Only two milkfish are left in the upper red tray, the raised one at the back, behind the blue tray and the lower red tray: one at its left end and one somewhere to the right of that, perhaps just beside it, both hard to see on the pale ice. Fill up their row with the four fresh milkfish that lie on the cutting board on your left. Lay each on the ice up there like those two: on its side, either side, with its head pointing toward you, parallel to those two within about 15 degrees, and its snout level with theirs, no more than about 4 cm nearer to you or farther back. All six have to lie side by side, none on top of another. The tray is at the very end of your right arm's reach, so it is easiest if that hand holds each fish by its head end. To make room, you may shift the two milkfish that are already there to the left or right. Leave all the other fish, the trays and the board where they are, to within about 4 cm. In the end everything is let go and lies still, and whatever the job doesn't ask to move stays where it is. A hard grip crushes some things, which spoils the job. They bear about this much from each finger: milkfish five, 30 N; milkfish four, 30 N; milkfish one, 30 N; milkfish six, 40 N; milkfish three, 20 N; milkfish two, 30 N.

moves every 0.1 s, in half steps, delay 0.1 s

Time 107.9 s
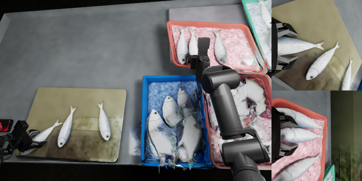C564 R558708395505558582600500494060e569672268 L350738301535587536571500430053e372639226

L502504499500500500493
L502504499500500500494
L502504499500500500494
L502504499500500500504
L502504499
L502504499
L502504499
L502504499
L502504499
L502504499
L502504499
R498480494 L504472499
R497458486 L504442500
R491444476504498509518 L524424506493496494500
R485444465504498516518 L549430509489490489500
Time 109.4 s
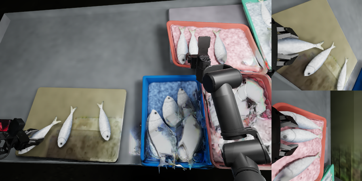C564 R556701392503558582600502495066e570675265 L352728302536587535573497431052e371632226

R474460448504496526512e526534462 L586440523484486480500
R459468438505494535500e525544452 L606448532479482474500
R463482431505496535500 L625454542482482469500
R456484429504496539500 L626454544482480470500
R455488427503494542500 L628458543483478468500
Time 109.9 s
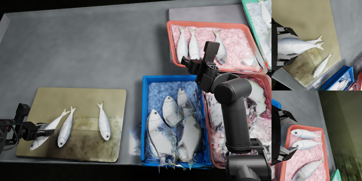C564 R545693376482553583595532500077e573684254 L378717308550583526580468449052e371624227

R455488427503496542500e504544437 L628456543485480467500
R455492427500496540500e507538433 L625460542487480466500
R457498427500494539500 L627458546488478464500
R458496428500496539500 L624462545488478464500
R455496427499496541500 L624462545490478463500
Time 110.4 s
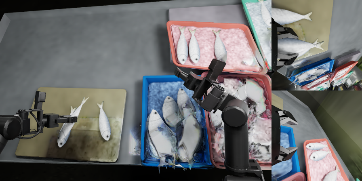C564 R534690359462542582579562505077e571694239 L408709317566570527575441471052e372635230

R453500428499496541500e498528422 L622464544492478462500
R455504427497498542500e509522417 L620468540492478462500e521578511
R452512424495496538500 L619472538494478462500e526582505
R449510423495494538500 L622474535495478459500
R450510425496496540500 L621476535496478461500
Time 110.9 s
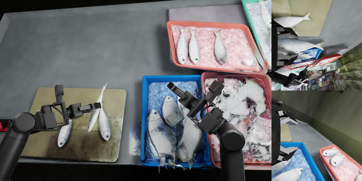C564 R519689338444524579547588507077e567701217 L442701329580546540552415492052e379657233

R455510427494496541500e498504415 L624478534496478461500
R453514426492496541500e509498417 L624482532498478460500
R450520425493496537500 L625484529500478460500
R451520429492496535500 L625486529502478461500e589608492
R459518437491496533500e502490437 L627484529502480461500e607608494
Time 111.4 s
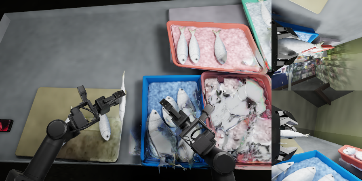C564 R507692320435506576512599503077e564701199 L473696339580518557521402501052e392677232

R473512457494498524500e524490463 L606484526502482465500
R480512471496498512500 L588486522504484471500
R491502488500498506500 L554492513504490481500
Re534496506 L529498504501496491500
Re535498508 L507498506
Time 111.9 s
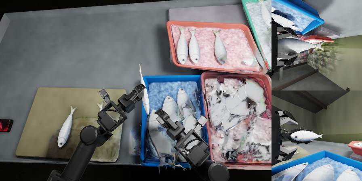C564 R504694313434499575499600500077e566700191 L491694344575500567501400500052e410693232

L504498500
R498496501
R501496502
hold
hold
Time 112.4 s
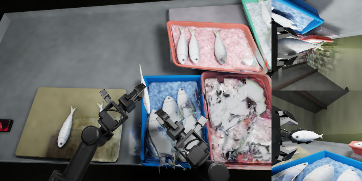C564 R503694313434499575500600501077e569700193 L492694344574500567500400500052e411693232

hold
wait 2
R482502520
R466502539
R457500549497500499500e496510562
R455502549e504506567
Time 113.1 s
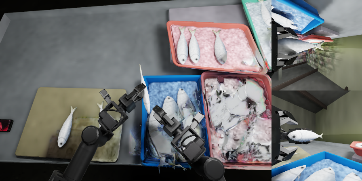C564 R499694319434500576500600500077e567701197 L492694344574500567500400500052e411693232

R460500537
R471500526
R486502514
R494502507e533496524
R497504503500500500468e537494518
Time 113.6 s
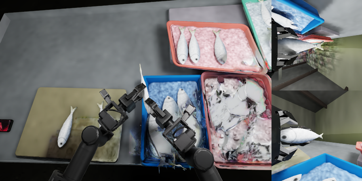C564 R493694326435500576500600499077e567702207 L492694344574500567500400500052e411693232

R495502498501498497468
R497502497498500501477
R500504500498500501493
R500504500498500501495
hold
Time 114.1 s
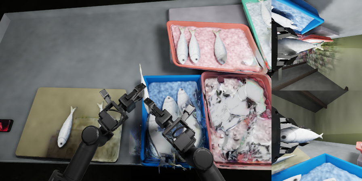C564 R492694326434500575500600500050e570701209 L492694344574500567500400500052e411693232

hold
R500502500500500500506
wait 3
R500502500500500500490 L500500500500502500527
R500502500500500500504 L500500500500502500527
L500500500500500500518
R500492500 L498504501
R500492500 L498504501
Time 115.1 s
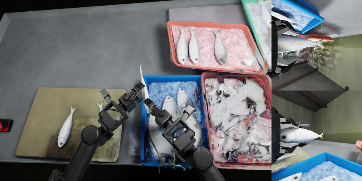C564 R492695326434501575500600499049e570701209 L492693344575499566499400500077e411693232

R500496500 L498504501
hold
L494502496
L488502490
R515494511501502491500 L469500475499500503500
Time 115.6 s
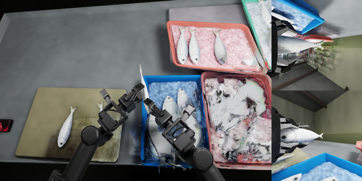C564 R492694326434500575500600500049e572701211 L491694343575500566500400500077e409692230

R529490521502502484500e546490532 L453498462
R559478542508504469500e569480551 L444504455498498516500
R575476555509502456500 L440510454495496527500
R590468566511504451500 L439510459493494539500
R598470572510506449500 L443516464493492548500
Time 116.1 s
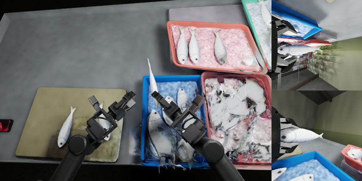C564 R507691336439517577530595503049e584696221 L477697332571517568519402505077e398686221

R599474574508506448500 L446514465493492550500e460464468
R601478575507508446500 L448518464491494550500e465466475
R601482575505508447500e539456562 L446518465493494550500
R601486573503508447500e530454561 L445520468494494552500
R601490575503508447500 L447526467492494552500
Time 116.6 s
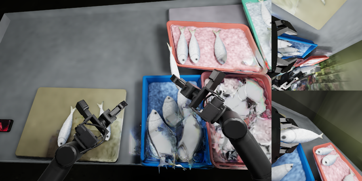C564 R532688354457540581572569504049e596684237 L462703323549553569562423515077e387676215

R603492574503508447500 L449524466494494552500
R601498573500508449500 L449528466493496550500
R601502573499508447500 L449530466493496550500
R600504571499508447500 L450536465492496552500
R599508569497510448500 L453538462491498550500
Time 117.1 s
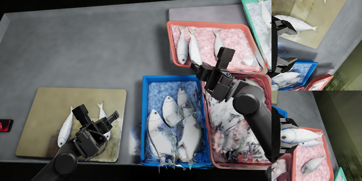C564 R558689372486554583596527499049e601671251 L447712315513574567590463524077e382669215

R583510560496508456500e482462549 L455538466493500548500
R567508552495506465500e480470542 L454538468493500548500e506510504
R537504531497504480500 L467530476494500534500e509514501
R521500516500502489500 L478522483496498523500
R507502506 L488510492499500513500
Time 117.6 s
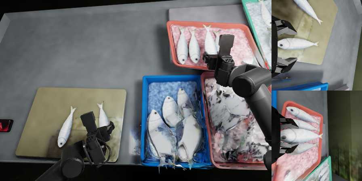C564 R572691383504557582600500494049e599664260 L436720308484577562596499527077e382669217

R504502500 L501504497
hold
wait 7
R502520516 L496522517
R502540533498502501500 L490544536499498498500
R497554537 L487558544
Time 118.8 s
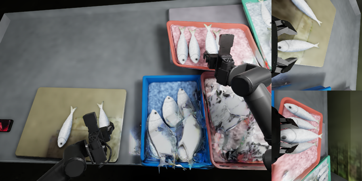C564 R574696386506557582600500493049e597663262 L435725311484577562597500526077e384672218

R496552540 L486562548
R500546528 L488554541
R499540513 L489542534
R498528505 L494526524
R496522501 L497516514
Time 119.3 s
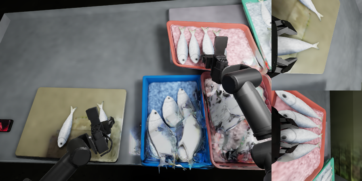C564 R574706392506558581600500493049e590664266 L433737320483577562596500527077e389678221

R496514500 L498506507
R497510499
R497506499500500500514 L500500500500500500470
R497506499500500500510 L500500500500500500470
R497506499499500498506 L500500500500500500480
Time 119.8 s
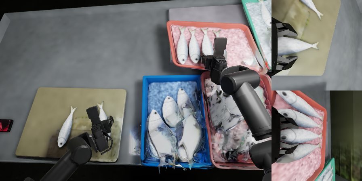C564 R574707392506557582600500492058e590664266 L432737321483577562596500527055e390679222

R495504498 L501502497500500500493
R497504497 L501502497500500500494
L501502497499500498494
L501502497499500498504
Le505506496
Le507508495
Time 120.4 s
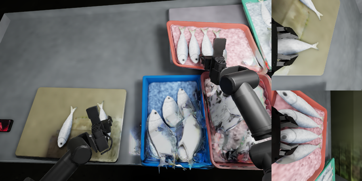C564 R573707392506557582600500493058e589664266 L432737321483576562596500527053e390679222

hold
hold
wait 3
R500480494 L502472499
R499458487 L504440499
R488442475502498510520 L512416510505500490500
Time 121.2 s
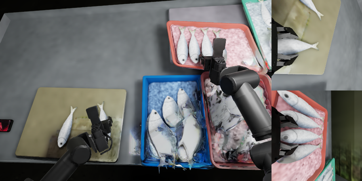C564 R573704390506558581600499493058e592665263 L433733320484578561596500527053e390678222

R475442462503496520520 L524412519510500481500
R454454442506494532513 L538426522512500470500
R437466425505494541500 L552438523513500461500
R427478415503494548500 L556448524513500456500e521526483
R423480411505492552500e502570422 L561450524513500455500e528532483
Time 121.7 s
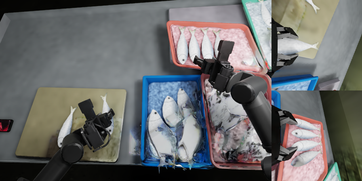C564 R558693375484554583595531498077e598672252 L445715325508573568592469523053e389678221

R425486409503492552500e490572418 L560456522513500455500
R422490408501494553500 L559454525514500454500
R422492408501494553500 L560460522512500453500
R419496407499494554500 L558462523510500453500
R419502407497496553500 L558466523510500453500
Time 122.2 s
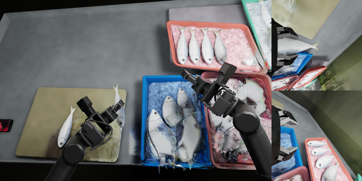C564 R539689353458539582573568505077e596686233 L461706330535558574573434517053e397685218

R419504407497494553500 L557466525512498453500
R419508407497494553500 L561472524510500453500
R422512408495496553500e436538400 L562474523510502453500
R419516407492494552500e434530399 L561476524510500453500
R422520408490496553500 L561478524508500454500e569534501
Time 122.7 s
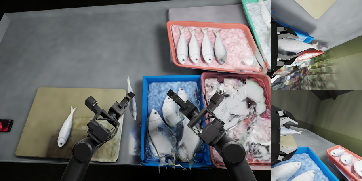C564 R516689327438513578527596505077e583697209 L478697337556527578534406507053e410695218

R433520421489496545500 L560482522509502456500e570532505
R442520432490496536500 L557482521509502456500
R466512462495498521500e501494470 L544490515506500466500
R481508479497500510500e521494492 L532494511504500477500
R495502493 L514496508502500489500
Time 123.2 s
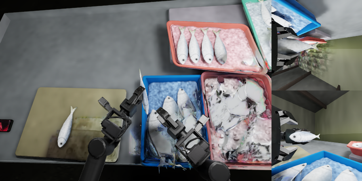C564 R504693314435500576500600500077e575699194 L491694341562501579501400501053e423700219

R497498497 L504496505e494498507
L499496503e491496505
L498496501
L498496501
hold
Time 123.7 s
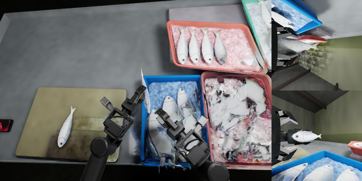C564 R503693313435500576500600500077e576699196 L492694342562500579500400500053e424700220

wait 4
R483502522
R464504541
R456502553
R456502553500498500500e488508571
R466502541e504502561
R474500527
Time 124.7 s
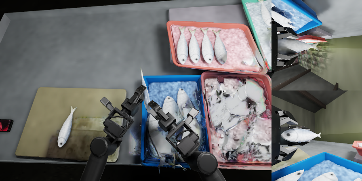C564 R494694324435500576500600500077e572701206 L492694342562500579500400500053e424700220

R484500515
R493498509
R498500505500500500469e518496514
R499502503500500500469e519496512
R497502499499500498479
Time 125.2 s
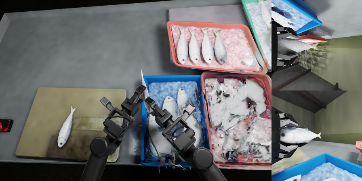C564 R492693327434499575499600500053e573701211 L491694342562500579500400500053e424700220

R498502501500500500494
R500502500500500500495
hold
hold
R500502500500500500506
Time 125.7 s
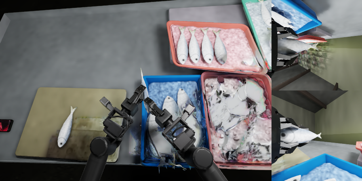C564 R492693327434499576499600500051e574701211 L491694342562500579500400500053e424700220

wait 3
R500502500500500500504 L502500499500500500526
L502500499500500500526
L502500499500500500518
R500494500
R500494500
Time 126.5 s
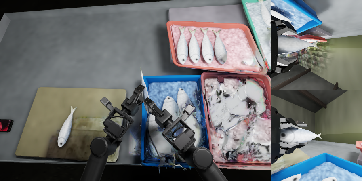C564 R492694326434500575500600500050e574701211 L492693342562500579500400500077e424700220

R500496500
hold
L493502494
L489502489
R518494508502500493500 L472502470499500503500
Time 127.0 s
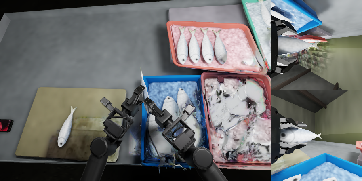C564 R492694326434500575499600500050e576700212 L491694341562500579500400500077e421699218

R534492517501502487500e540488521 L455500455
R567484536505504474500e560480533 L432506451497506514500
R585478544507502463500 L415508451495512526500
R607472556510504458500 L396508463495514538500
R613472560510506458500 L390512469492518546500
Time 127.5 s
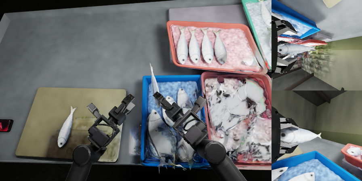C564 R509692335438514577525597503050e587695219 L474695329567514573517401503077e405690211

R615476561507506457500 L386512475493518548500
R615478559506506455500 L384514476493518548500
R620480561506506455500e552454540 L383520474491518549500
R622484562506506453500e545452540 L382518477493518550500
R628488567505508451500 L384520476493518550500
